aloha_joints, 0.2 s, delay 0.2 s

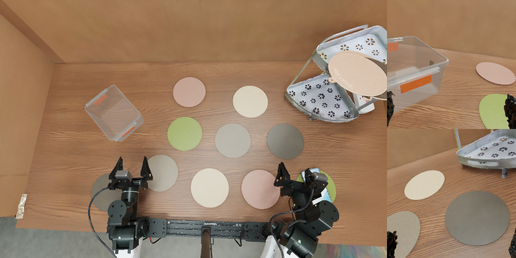R joints -37 18 14 -23 -32 2, 225 -312 169, 93 -5 -38, -15 -96 -25, 92. L joints 3 -1 -1 -5 1 -7, 243 263 177, 99 4 -9, 5 -99 12, 92. Camera 152 -10 945, 27 7 -96, 3 -100 -6
[0.057, -0.013, -0.013, -0.095, 0.009, -0.123, 1.00, -0.649, 0.322, 0.248, -0.408, -0.562, 0.026, 1.00]

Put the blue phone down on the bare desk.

[0.057, -0.013, -0.013, -0.095, 0.009, -0.123, 1.00, -0.916, 0.779, 0.528, -0.735, -0.775, -0.641, 1.00]
